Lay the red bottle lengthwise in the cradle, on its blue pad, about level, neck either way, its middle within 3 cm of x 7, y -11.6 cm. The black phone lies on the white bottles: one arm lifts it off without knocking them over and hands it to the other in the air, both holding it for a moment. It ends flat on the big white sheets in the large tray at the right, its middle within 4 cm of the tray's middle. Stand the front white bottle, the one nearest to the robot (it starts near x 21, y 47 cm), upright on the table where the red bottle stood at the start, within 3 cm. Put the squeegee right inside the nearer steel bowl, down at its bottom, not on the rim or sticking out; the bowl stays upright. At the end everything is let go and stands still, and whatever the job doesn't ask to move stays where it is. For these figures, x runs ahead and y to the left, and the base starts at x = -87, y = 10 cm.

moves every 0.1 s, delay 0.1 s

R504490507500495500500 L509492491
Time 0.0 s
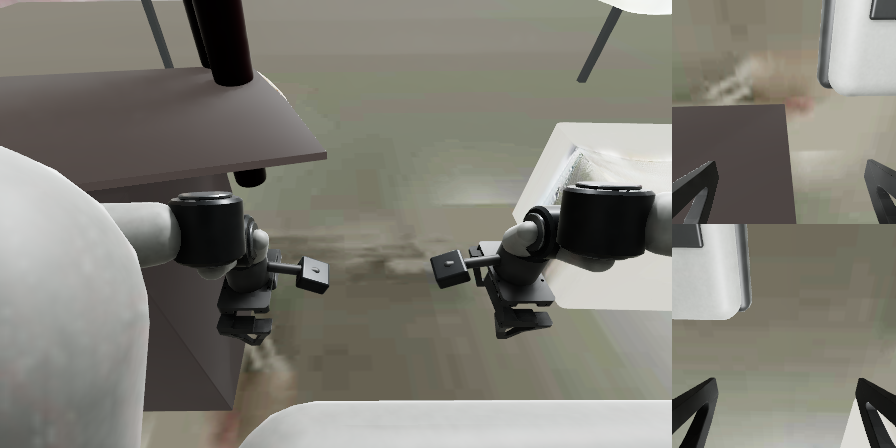C545 R558615320500600497500503600089e614527269 L468617319499600496502496400089e414528269

R508479516502490500500 L518484481
R517465527503485499500 L530474471
R523457535504482498500 L534469468e514471508
R523454537505481497500e496470486 L534459473
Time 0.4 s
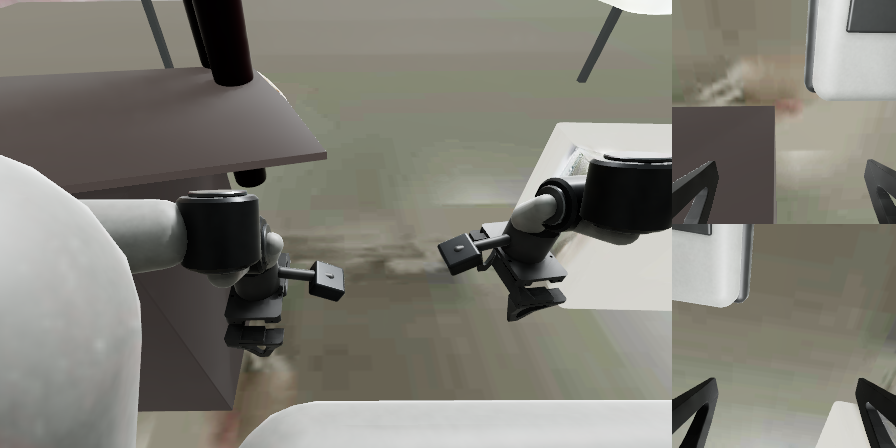C545 R559606325498600496482503598089e614521266 L475611310499600494503494400089e415524269

R522455533504481498500e495475490 L529450485504502500500
R520453533503481499500 L522445496504502501500
R519453533503481499500 L517444497
R520456531502481499500 L513442501
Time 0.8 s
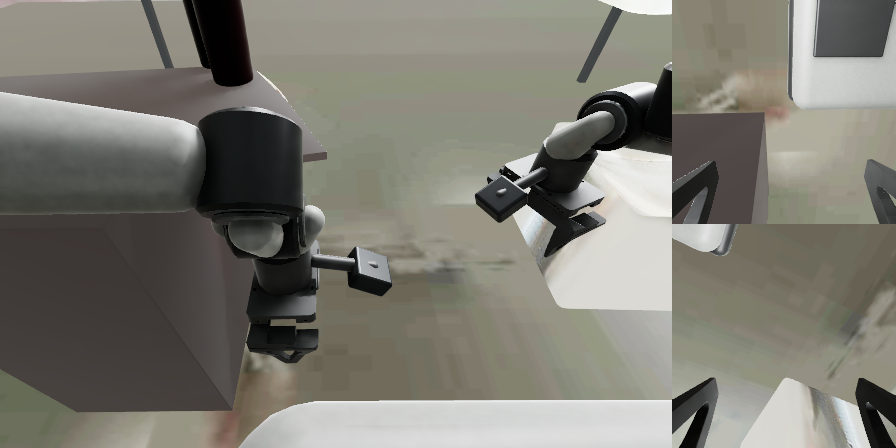C545 R568588339501600501454499589089e613513262 L486592303500600495502495400089e422508269

R519457531502480499500 L511441502
R518457532502481499500 L509443501e514466471
R514458531502480500500 L508443502e516467468
R514457531502480500500 L506447503501502500500
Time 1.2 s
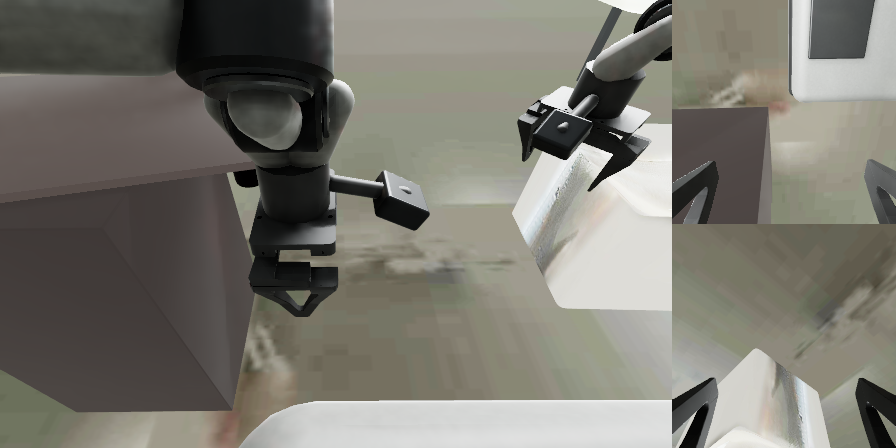C545 R577569351503600504432499573089e612511266 L490569305499600495502495400089e427495261

R514458531501480500500 L506454500501503500500
R511456529501481501500e475490533 L502462501501503500500
R508454528501481501500e452465534 L500465502500503500500
R505449523503485499500 L499466501500504500500e510489477
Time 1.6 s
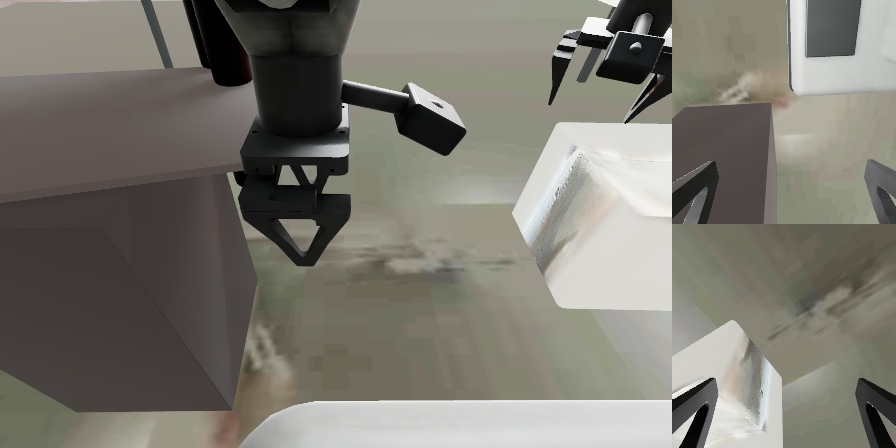C545 R586553362501600505415498553089e605510277 L492551305500600495498495400089e431488252

R498440522505487500500e417449536 L500465501501504501500e510480479
R496440517508491498500e429453529 L500465499501503501500
R496452513504493498500e454462521 L501477497498503500500
R492453511506495498500e479465510 L500475498498503500500
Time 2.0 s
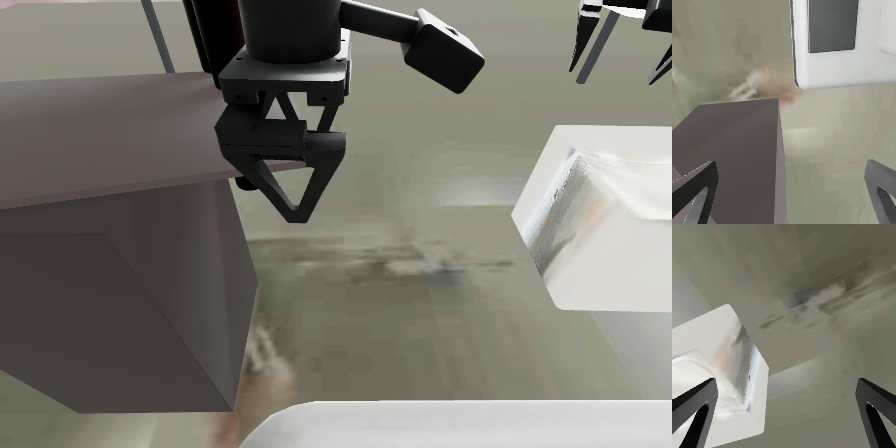C544 R591540363501600508410497543089e586497284 L494540303499600498494498400089e434483243

R493473507499495501500 L500482499e504467497
R499473503500498500500 L500476500500502500500e506465494
R502482502497499500500 L501480500
R500473502500499499500 L502470501501503500500
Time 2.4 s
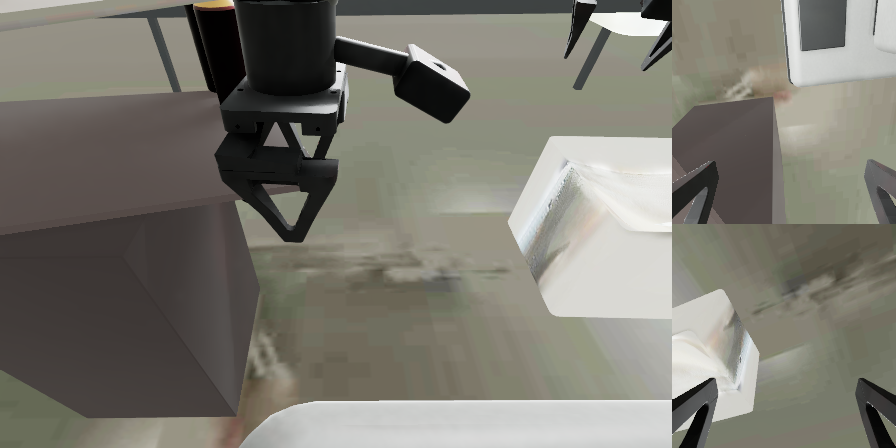C544 R585540369500599511408496538089e579498290 L490546305499600496493496400089e432485244

R499478502498498500500 L501480499
R499472502 L500476499499503501500
R499466500500500500500 L500470499499504501500e504465495
R500473501498499500500 L501476500500503500500e505465496
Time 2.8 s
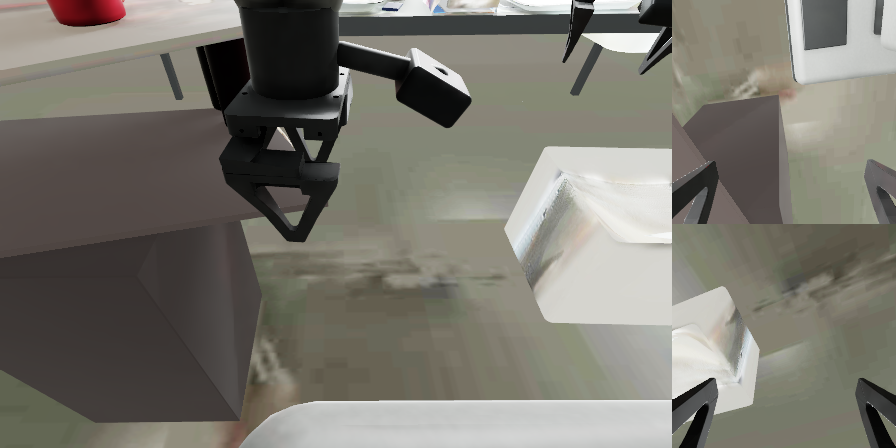C545 R590540366500599511408496539089e583497288 L495545304499600497488497401089e436483243

R499468502 L500473499500502500500
R498463501501500500500 L501467500500504500500
R500472501498500500500 L500475499499503501500
R500468501 L499474499499503501500
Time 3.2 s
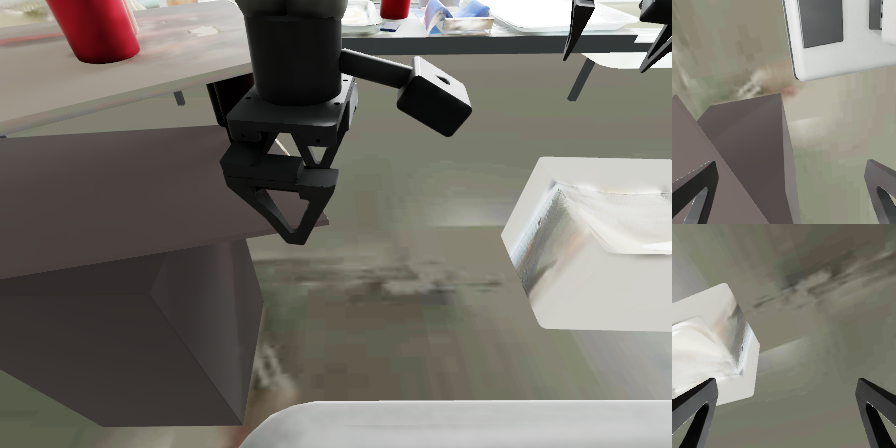C545 R587537367500599511408496538089e579496288 L491545305499600496484496401089e433481242

R498463500501500500500 L500467501500503500500
R499472501498499500500 L500476500e503466498
R498469501500500500500 L498475500499503501500e504465497
R499478502497499501500 L499481501
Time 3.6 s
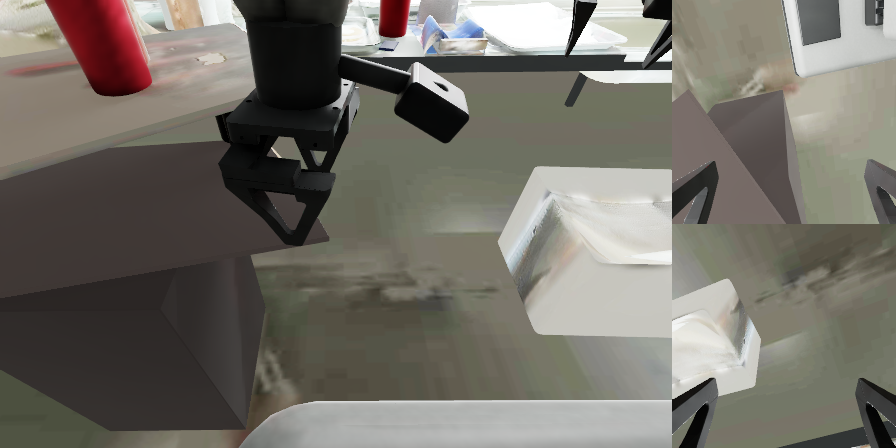C544 R591537367501599512408497538089e583496287 L495547304499600496481496402089e438482241

R499472502 L501472502501504501500
R498466501500500500500 L498467505501506503500
R499472501498499500500 L497477504500504503500
R499467502 L496476504500504504500
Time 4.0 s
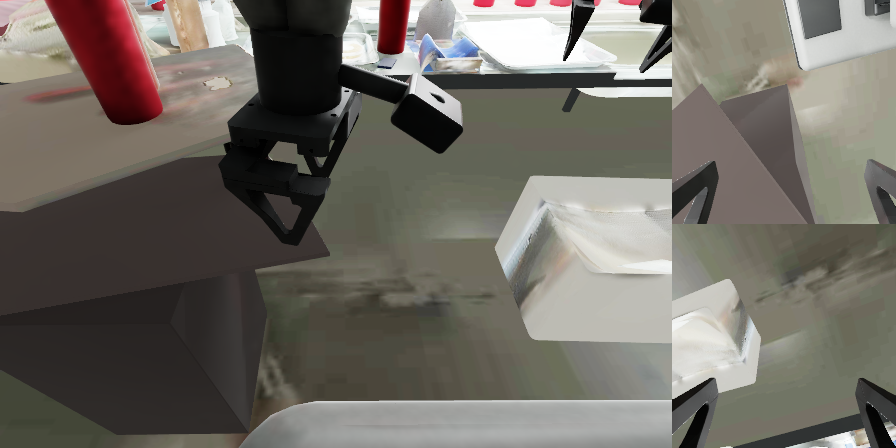C545 R590540367500599511408496538089e583498288 L494550306497600498477498403089e439484241

R499464500501500500500 L493471509501507506494
R499472501498499501500 L495476507501506505494
R499470501500500500500 L494476509500505505500e506464505
R499478502497499500500 L495484506500504504500e506464507
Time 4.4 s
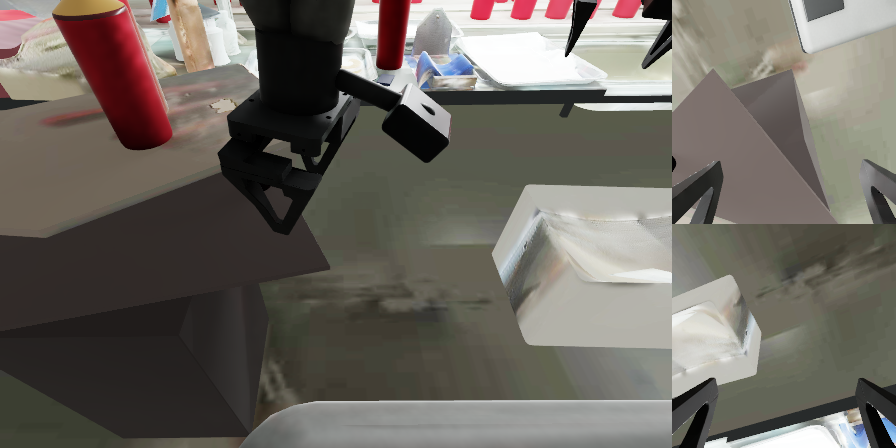C546 R589541365501599511408496540089e580499285 L490553309491600500468497405083e436485244

R499471502 L492476515503507507491
R499465500500500500500 L489471520504510511491
R500472501498499500500 L492479513502507508495
R499468502 L489482513501507509492
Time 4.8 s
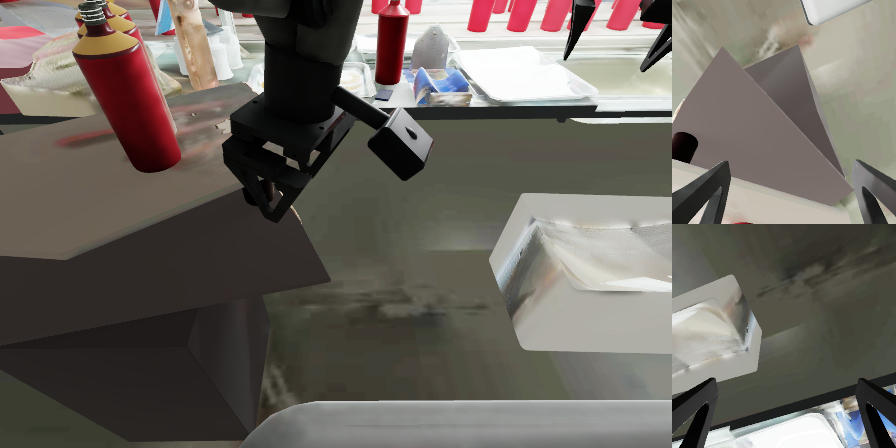C544 R591541366501599511408496540089e582499287 L489555316481598506460498408074e441483247

R498464501500500500500 L485480521503510513492
R499472501498499501500 L491484516502508509500
R499479501497499501500 L495489509501505505492
R499484502497499501500 L494491508500504505492
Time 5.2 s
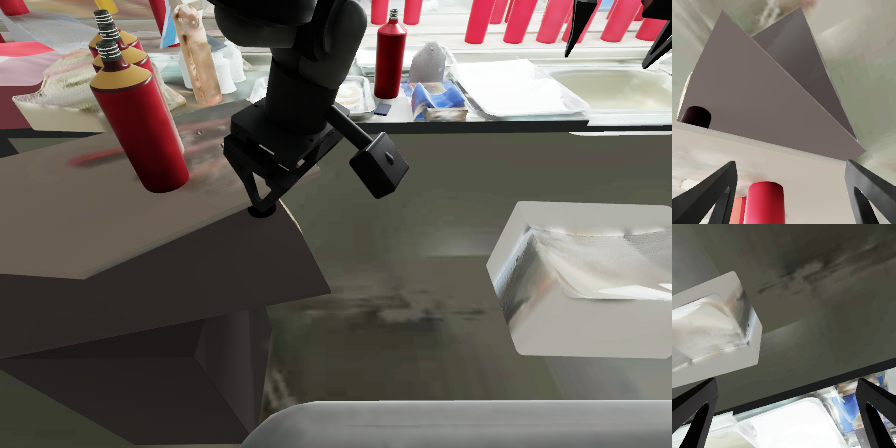C544 R592541368501599511408496538089e584499289 L486559323470595512453496412064e445482252

R499485501 L494489510501505506495
R499484501e505483499 L494489510502506506500
R499484501e506483499 L493489511502506506500
R498490501 L496493507500504504500e504489506
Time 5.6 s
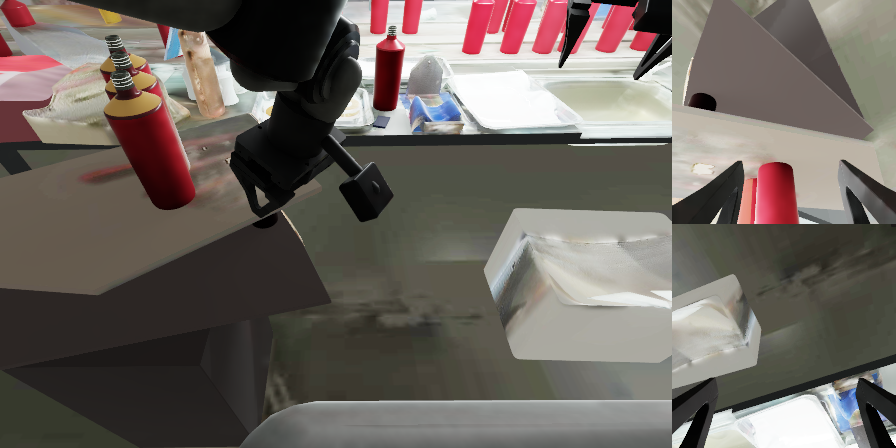C544 R588543368499600510407496536089e583500290 L481565326463592515449494414057e445483255

R502496500 L496494508501504504492
L494494509501505505492
L492494510501505507495
L492493511502504507500
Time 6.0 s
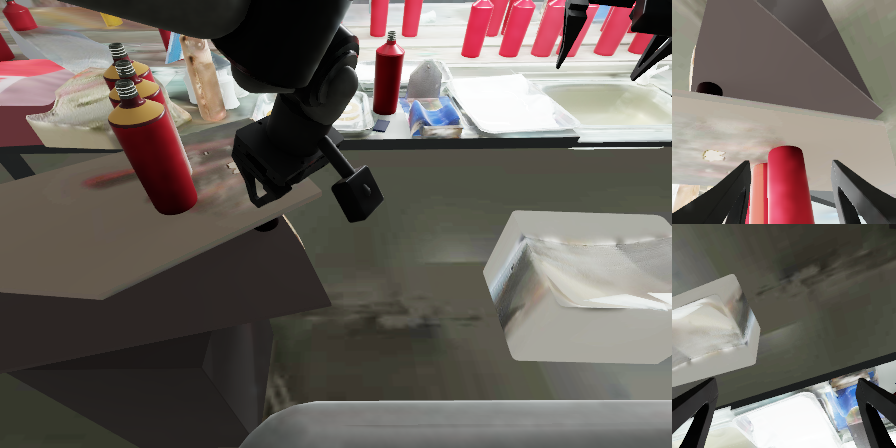C544 R586543369499600509407496536089e582500290 L477564330459589519445492417049e445482256

L492493510501505507500
L494495506500503505500
Re504501498 L494494506501503505491
L493493507501504507491
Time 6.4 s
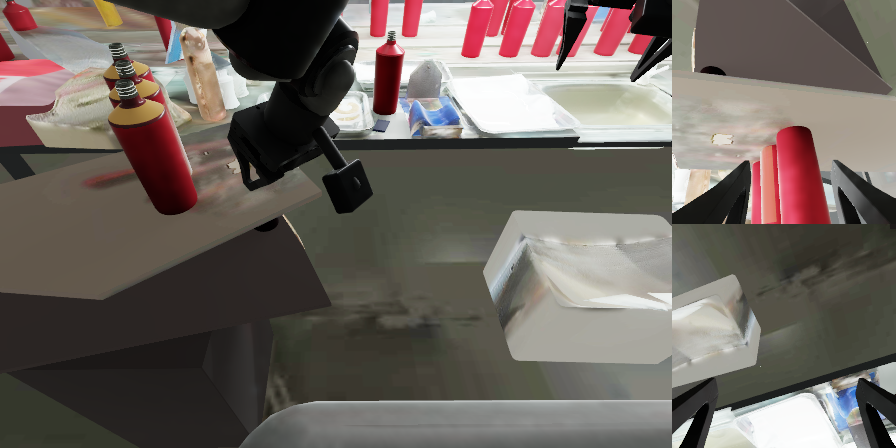C544 R586544369500600509407496536089e582500290 L475562334454586524441491420046e446481257

L491492510501505507500
Re504500498 L491492510501505507500
L491492509502504507500
L494495506501503505500
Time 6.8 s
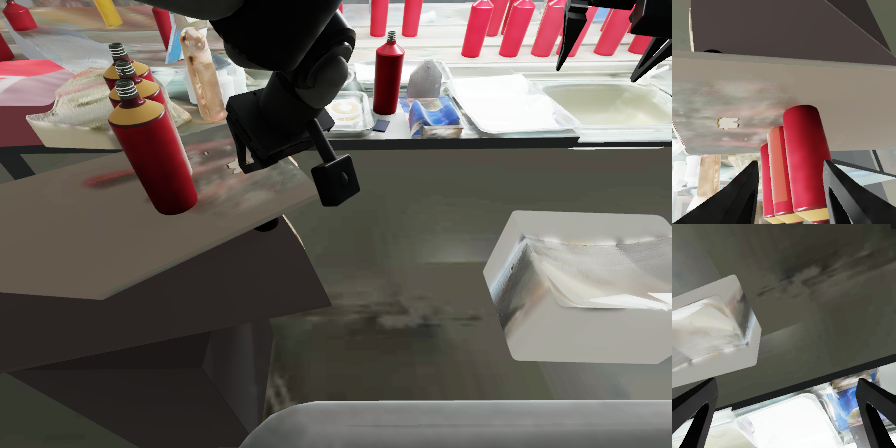C544 R586544369500600509407497536089e582500290 L472559338449581529437488424039e447481257

Re504500498 L495495505500503505492
L493495506500503505492
L493494507501503506500
Re504500498 L493495506501503505500
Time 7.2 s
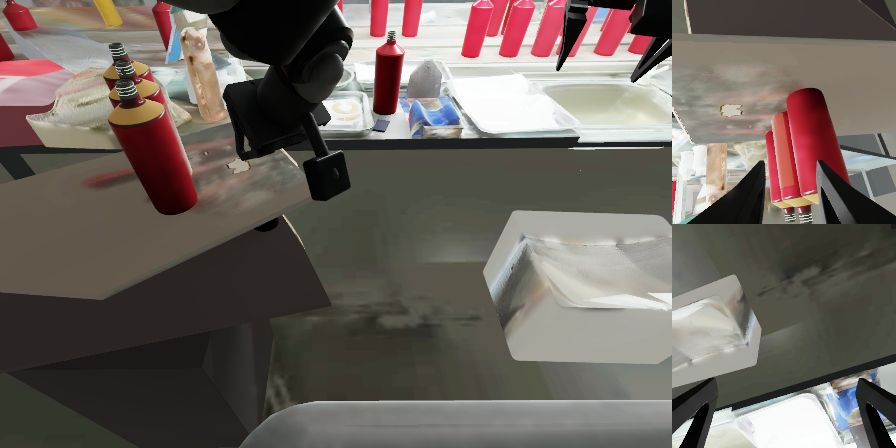C544 R586544369500600509407497536089e582500290 L471557341446577533434485426031e448481257

L495495505501503505500
L495495505501502504500
Re504500497 L496496505500502504500
L496496505500502504500
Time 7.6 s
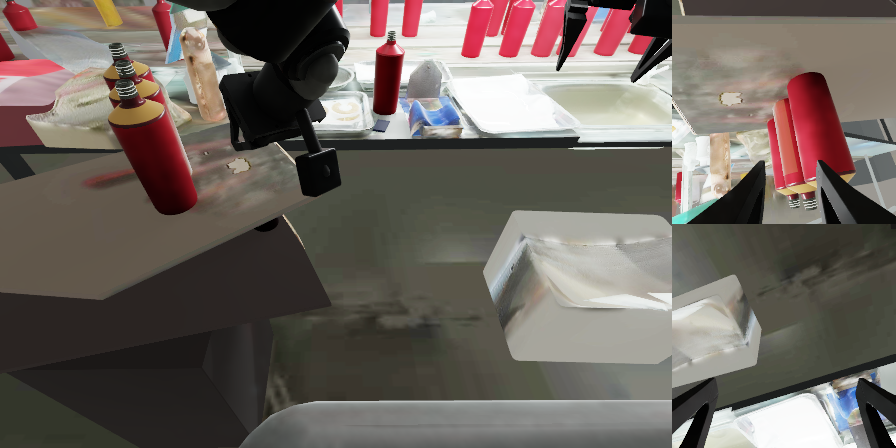C544 R586544369500600509407497536089e582500290 L469555343443574536432483428031e449480257

L496497504500502504500
Re504500498 L496498502500502503500
L496498502500501502495
L496497502501501502495
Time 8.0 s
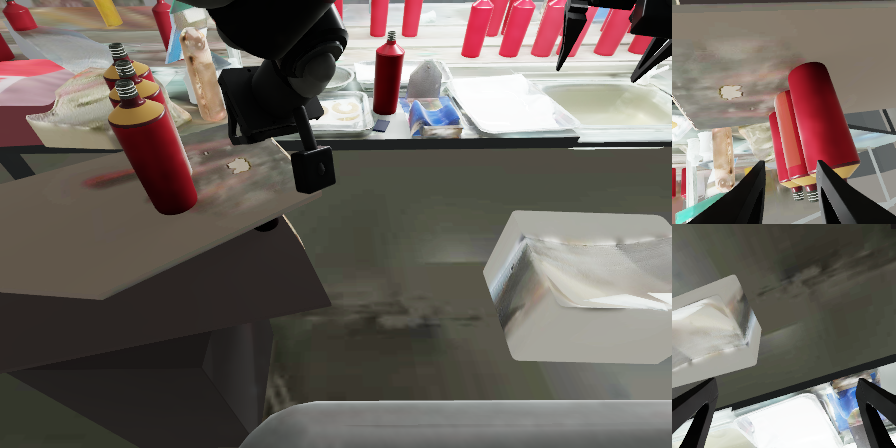C544 R586544369500600509407497536089e582500290 L468554345442572538431481430030e450480257

Re504500498 L496496503501502503500e505498497
L497497503500502503500
L499496504500502502500
Re504500498 L499497504501502502500
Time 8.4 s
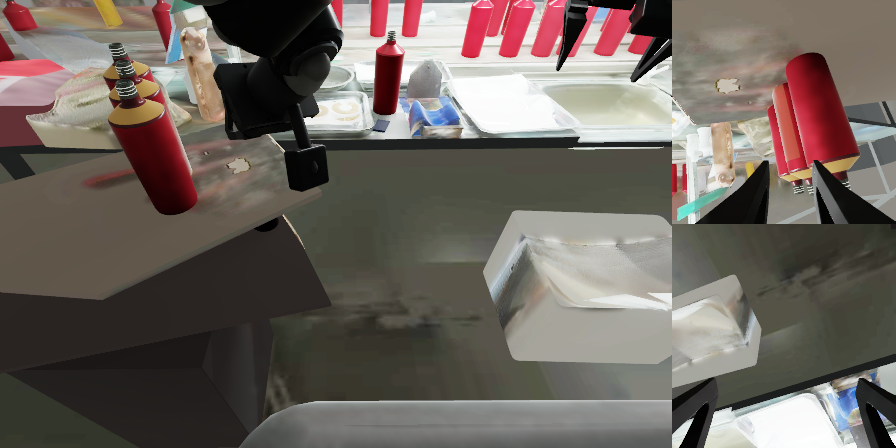C544 R586544369500600509407497536089e582500290 L466553346440570539431480430026e450480257

L498497504501503502500
L498497504501503503500
Re504500498 L497497504500502503500
L498497504
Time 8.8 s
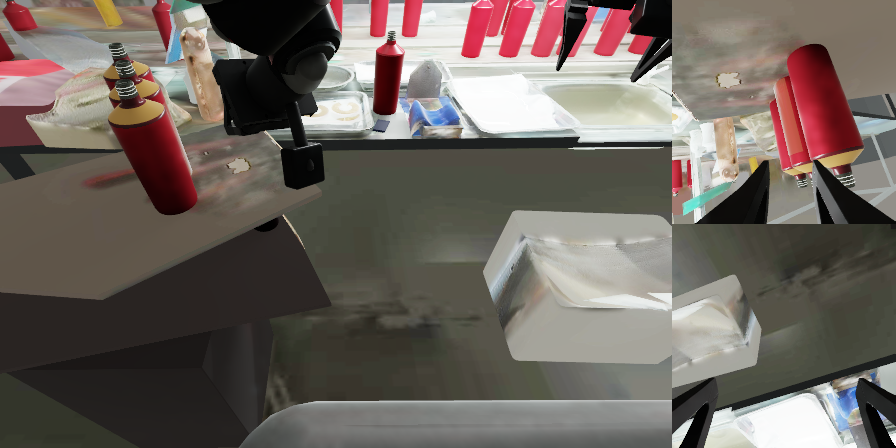C544 R586544369500600509407497536089e582500290 L466552347439568541430479432026e451480257

L499498502
Re504500497
Re504500497
Re504500497
B505499499
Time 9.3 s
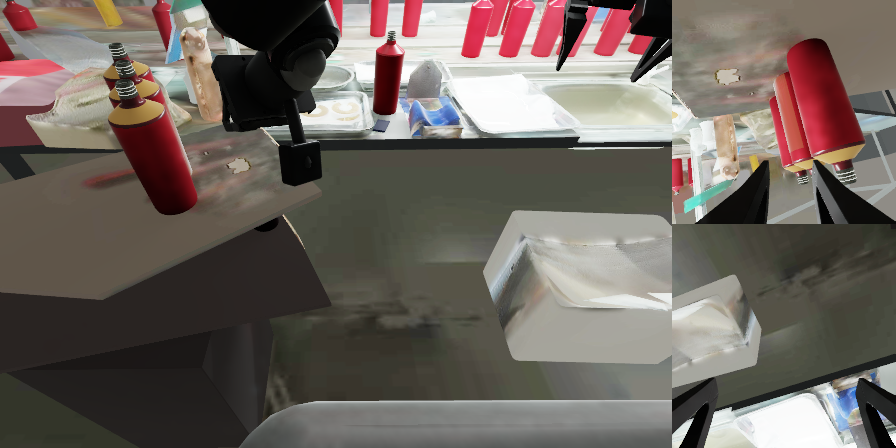C544 R586544369500600509407497536089e582500290 L465552348439567542430478432026e451480257

B509498500
B514497500
B517496500
B519496500
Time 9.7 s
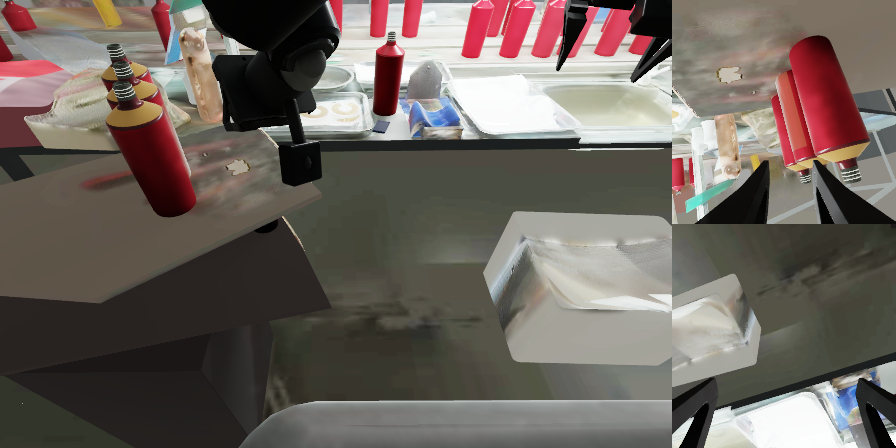C545 R590545367500600509407497537089e585501288 L469553348439567542429478434026e454481257

B519496500
B519496500
B519496500
B519496500
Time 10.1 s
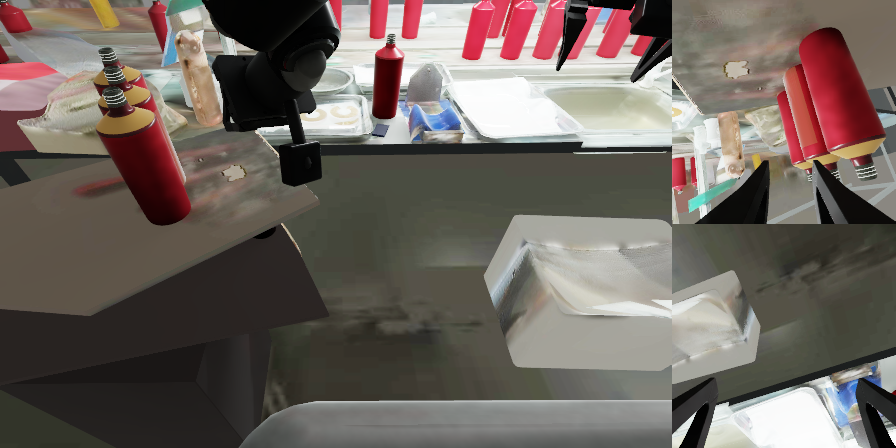C545 R592548367500600509408497538089e586504288 L471556350440567543428478435026e454484259

B519496500
B519496500
B519496500
B519496500
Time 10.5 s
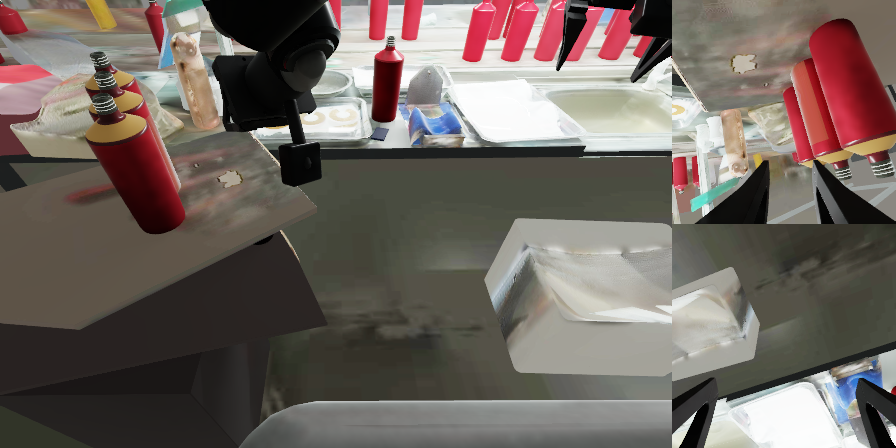C546 R589547367500600509407497537089e583503288 L467555348439567542429478434026e452483257

B518496500
B518496500
B518496500
B519496500
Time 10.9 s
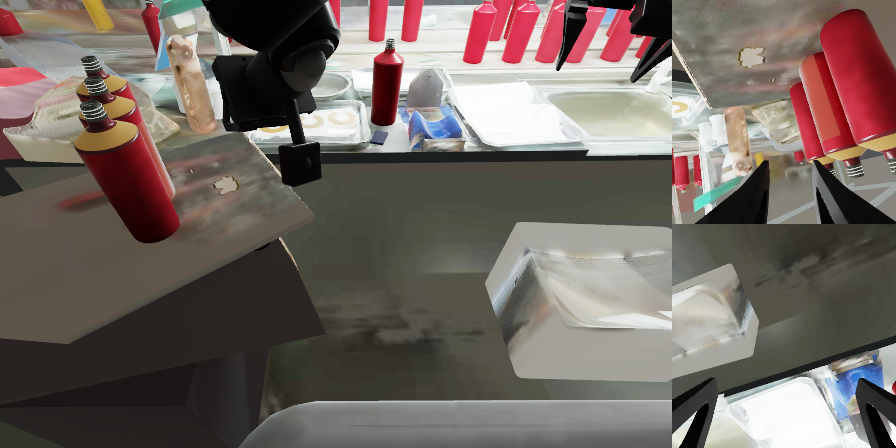C545 R594542367500600509407497537089e588498288 L473550348439567543429478434026e457478258

B519495500
B519495500
B519495500
B519496500
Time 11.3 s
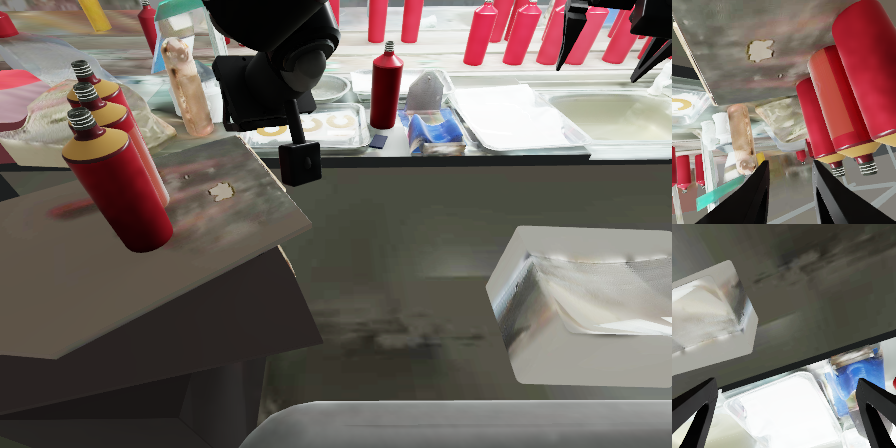C544 R592548367500600509407497537089e586504288 L470556347439567542429478433026e455483256

B519496500
B519496500
B519496500
B519496500
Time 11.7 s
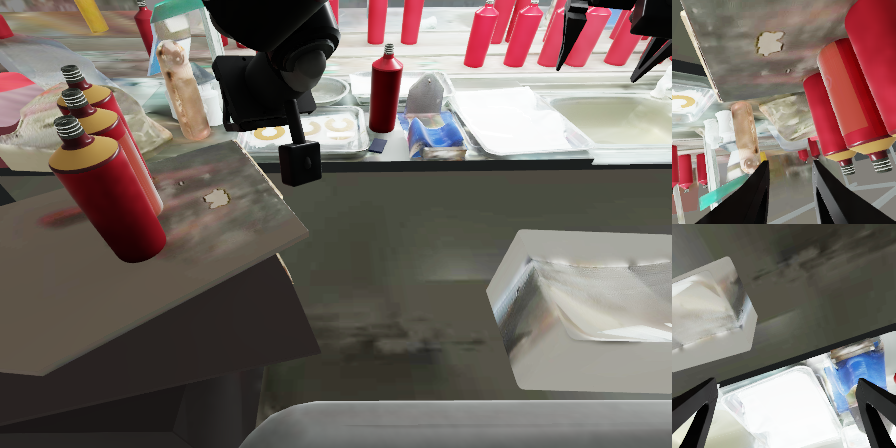C545 R588546368500600509407497536089e584502289 L467553348439567542430478433026e453481257

B518496500
B518496500
B518496500
B519496500
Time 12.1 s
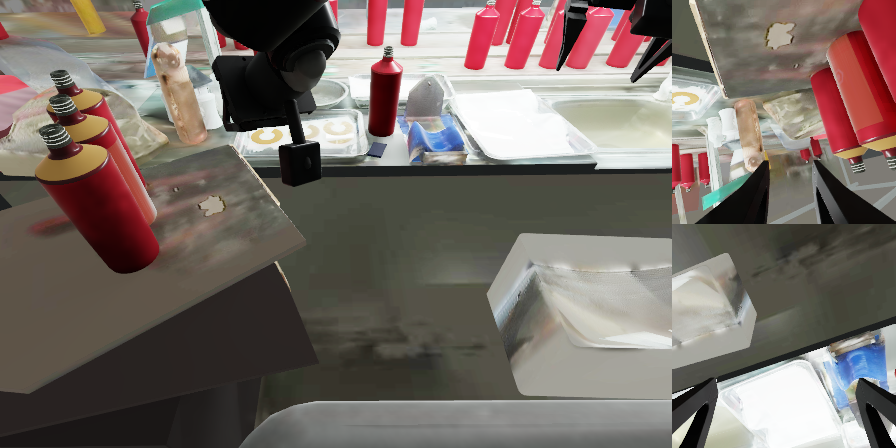C544 R583544366500600509407497536089e579500287 L463552346439567542429478433026e448479255

B519496500
B519496500
B519496500
B519496500
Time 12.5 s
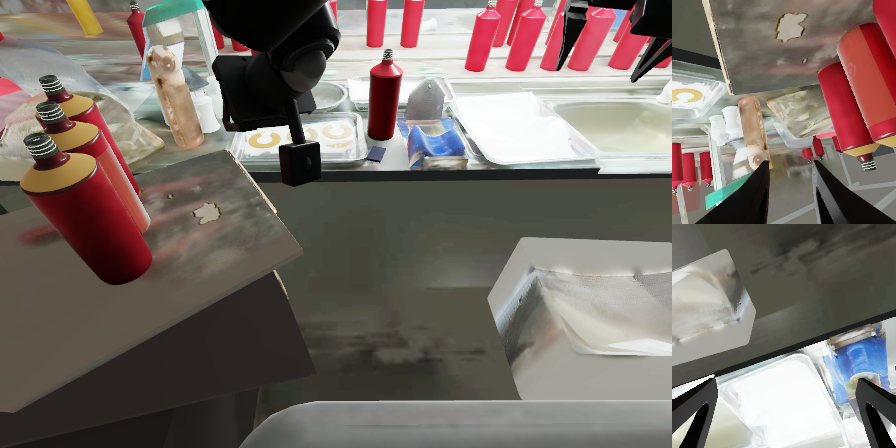C544 R588540366500600509407497538089e582496287 L467548348440567543428478434026e450475257

B519496500
B519495500
B519495500
B519495500
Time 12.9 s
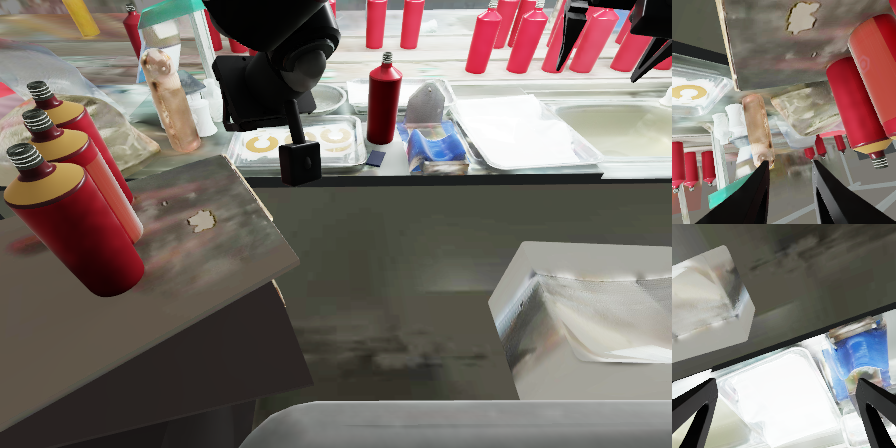C544 R589545371500600509407497537089e583501292 L468553352439567543429478434026e452481261

B519496500
B518496500
B518496500
B518496500
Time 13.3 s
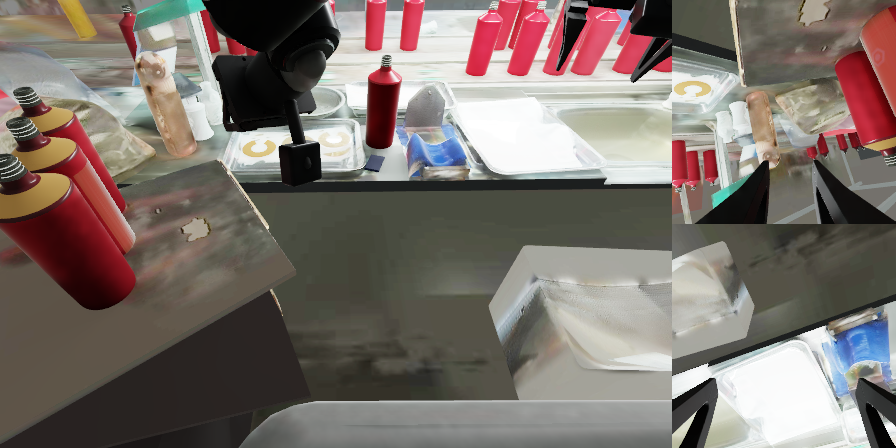C543 R593542370500600509407497537089e588498292 L472550351439567542429478433026e457478260

B519496500
B519496500
B519496500
B519496500
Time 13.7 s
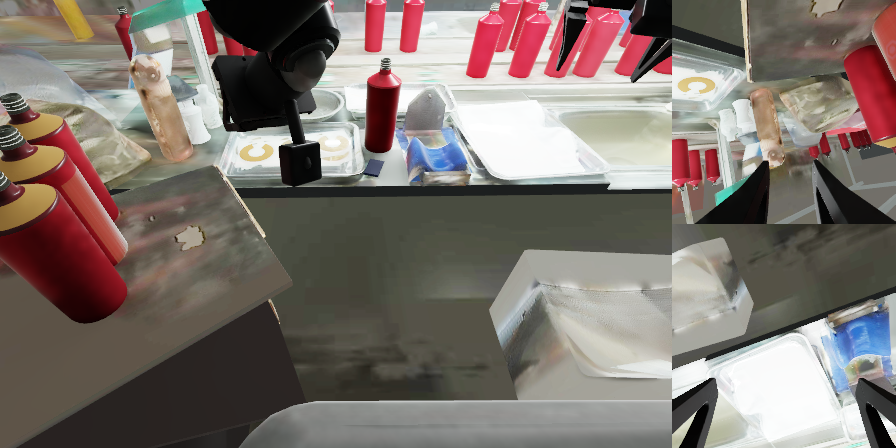C545 R589547367500600509407497536089e585503288 L468555347439567542430478433026e454483256

B519496500
B519496500
B519496500
B519496500
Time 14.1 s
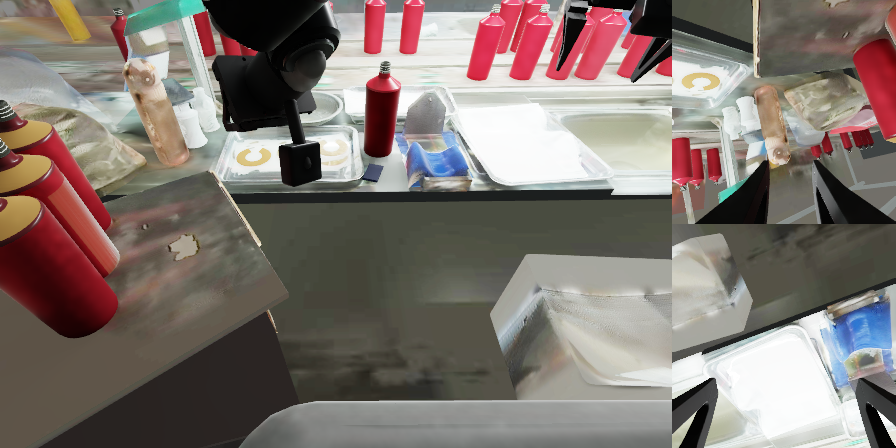C545 R586544369500600509407497536089e582500290 L465552349439567542430478433026e451479258

B518496500
B518496500
B518496500
B519495500
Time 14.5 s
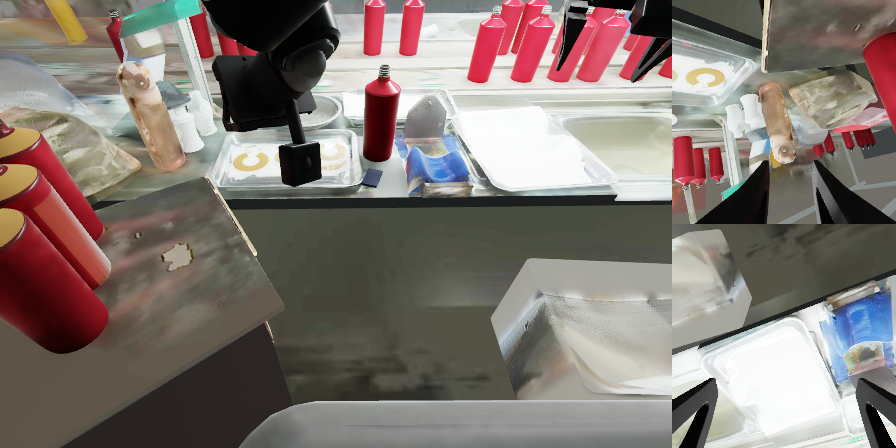C546 R588546368500600509407497537089e583502290 L467554349439567542429478433026e452481258

B519495500
B519495500
B519496500
B519496500
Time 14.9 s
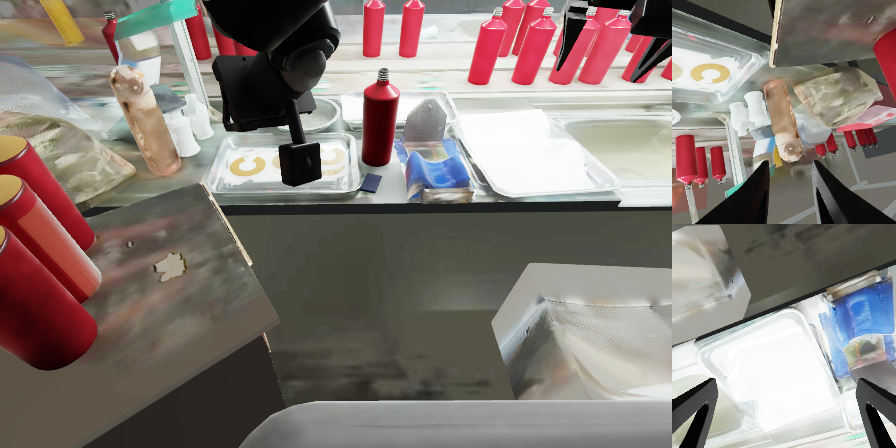C545 R587549368500600509407497537089e581505289 L465556349439567542429478433026e450484258

B519496500
B519496500
B519496500
B519496500
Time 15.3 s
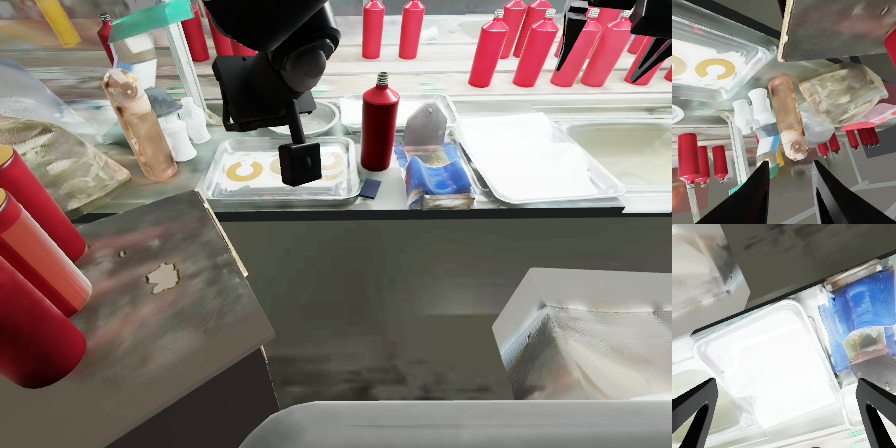C545 R588545368500600509407497537089e583501290 L467553350439567542429478434026e451481259

B518496500
B518496500
B518496500
B519496500
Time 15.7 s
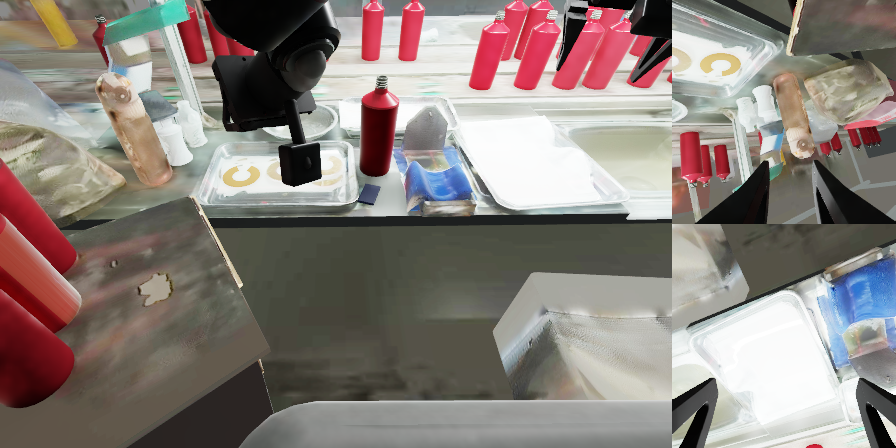C545 R586543364500600509407497538089e580499286 L465551346440567543428478434026e449478256

B519496500
B519496500
B519496500
B519495500
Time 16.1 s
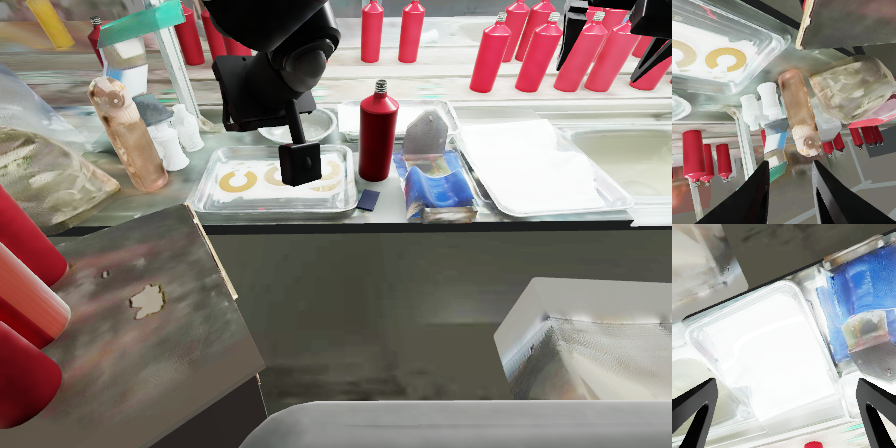C545 R589547366500600509407497537089e584503288 L468555347439567542429478433026e453482256

B519495500
B519495500
B519496500
B519496500
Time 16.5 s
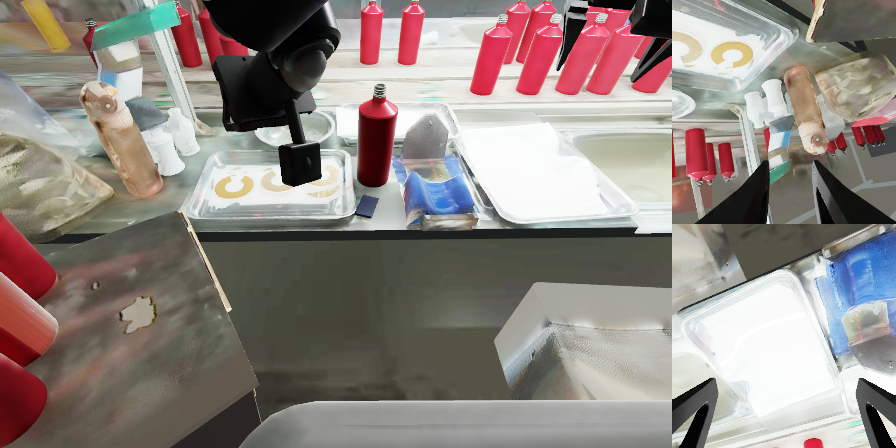C545 R589548367500600509407497537089e584504289 L468556348439567542429478434026e452483257

B518496500
B518496500
B518496500
B519496500
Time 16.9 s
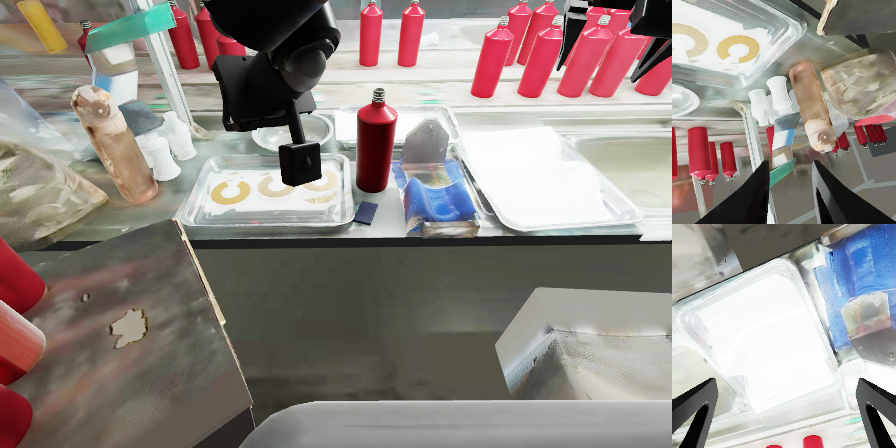C545 R587548364500600509407497536089e582504285 L466556344439567542429478433026e451484253

B519496500
B519496500
B519496500
B519496500
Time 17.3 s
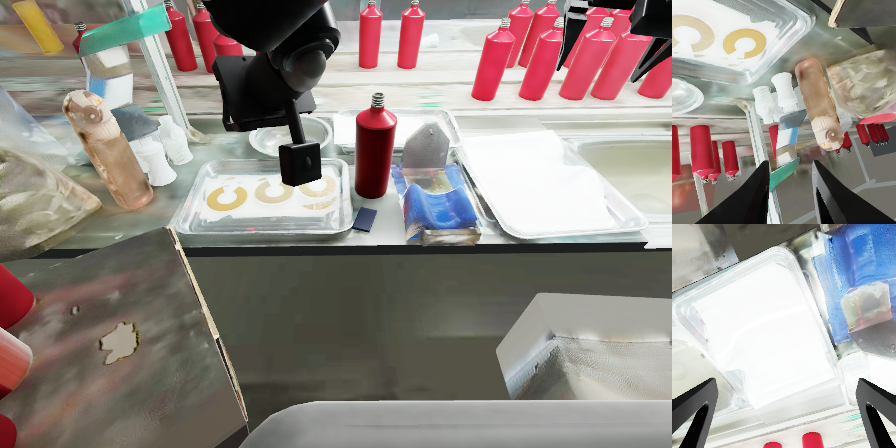C544 R589543371500600509407497536089e585499292 L468551351439567542429478433026e454478260

B519496500
B519496500
B519496500
B518495500
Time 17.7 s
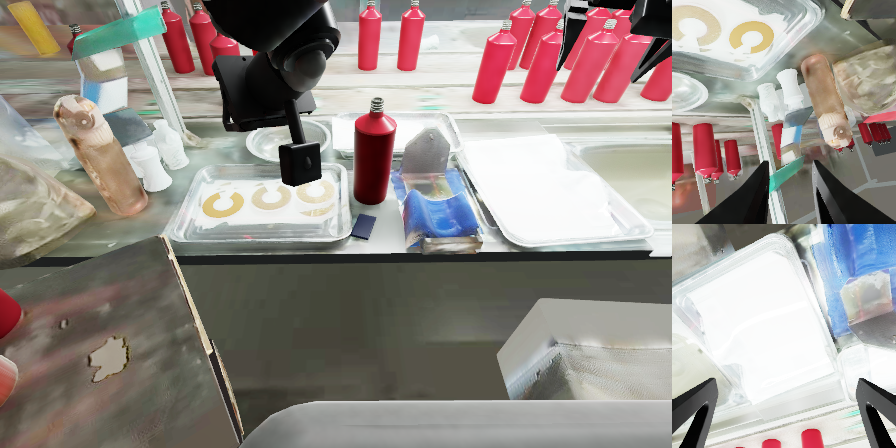C545 R589548369500600509407497536089e585504291 L468556349439567542429478433026e454483258

B518495500
B518495500
B519496500
B519496500
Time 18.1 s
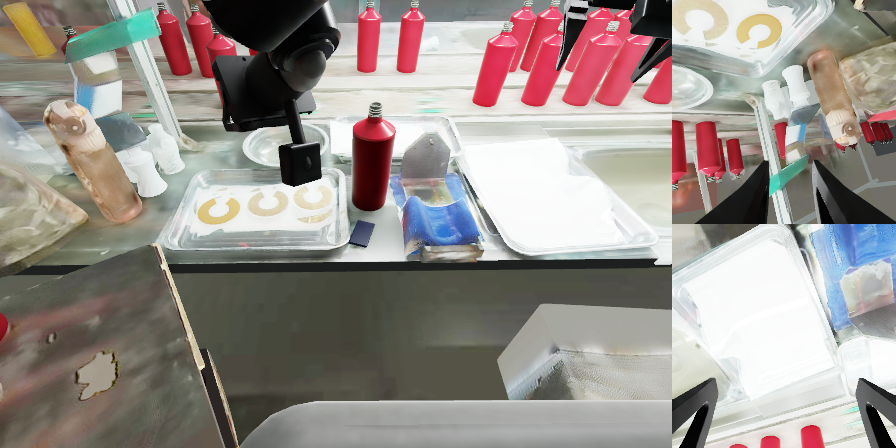C544 R589545369500600509407497537089e584501291 L468553350439567542429478433026e453480259

B519496500
B519496500
B519496500
B519496500
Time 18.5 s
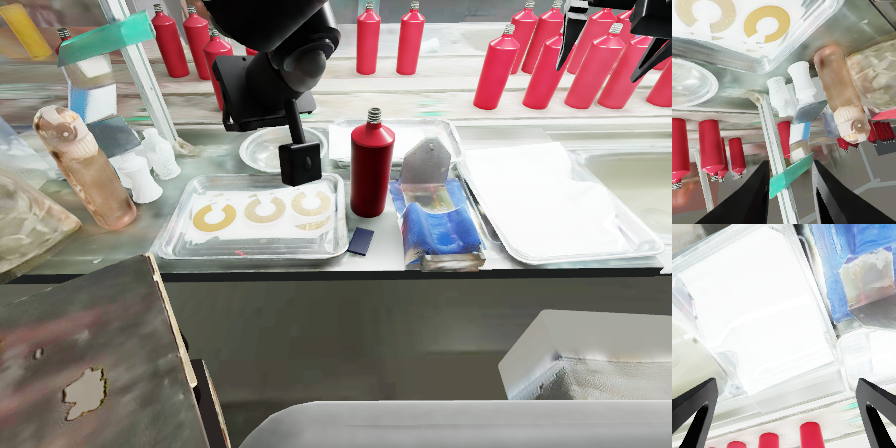C546 R586546366500600509407497536089e581502287 L465554347439567542429478433026e450481256

B519496500
B519496500
B519496500
B519496500
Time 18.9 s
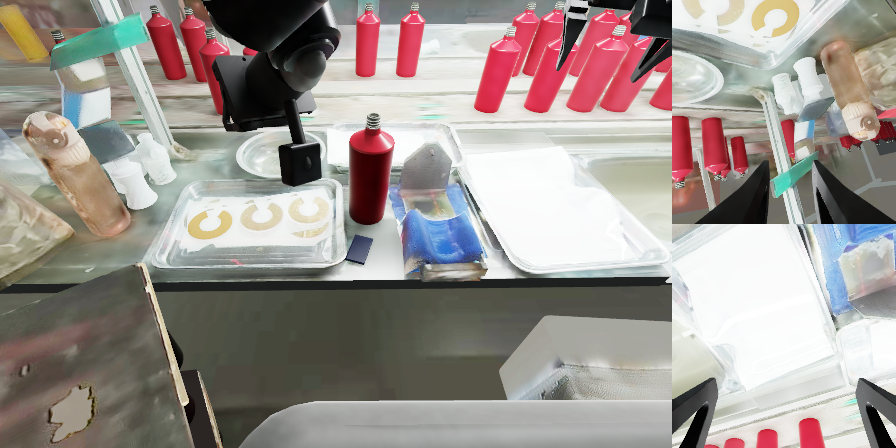C544 R590544369500600509407497537089e585500290 L469552350439567542429478434026e454480259

B519496500
B518496500
B518496500
B518496500
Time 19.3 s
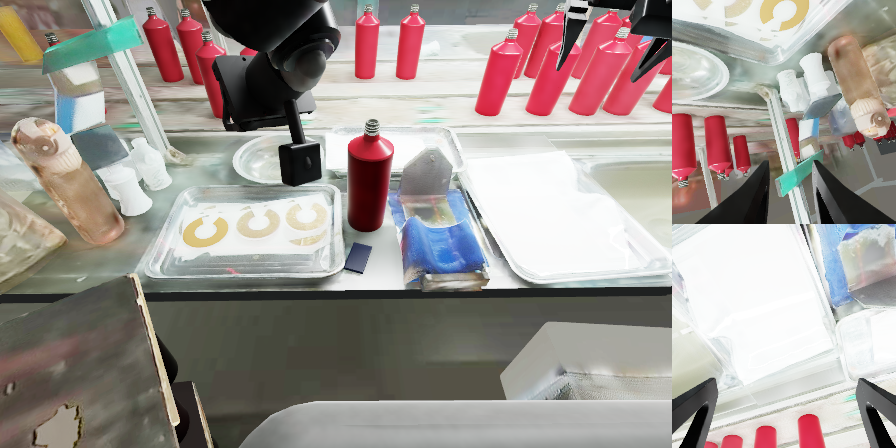C544 R589543365500600509407497537089e584499286 L468551346439567542429478433026e453478255

B519496500
B519495500
B519495500
B519495500
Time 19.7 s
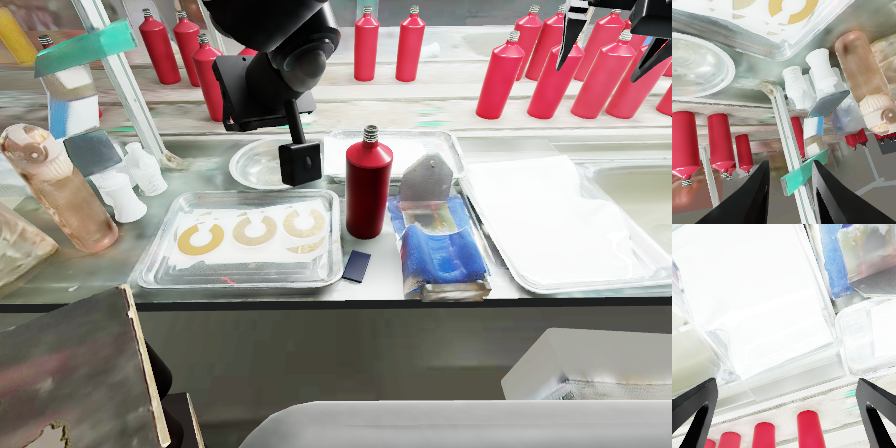C545 R590544369500600509407497537089e585500290 L469552350439567542429478433026e453480259

B519496500
B519496500
B519496500
B519496500
